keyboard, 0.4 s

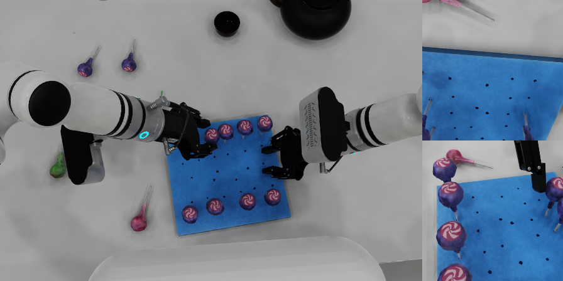R 102 750 223, -59 81 1, 1 -1 100, 31. L -8 695 249, 56 81 16, -27 0 96, 37. Camera 774, 0 94 33, 100 0 0

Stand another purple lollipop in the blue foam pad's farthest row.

R> x1 L> a44 r24 w15 i12 e18 j14 z10
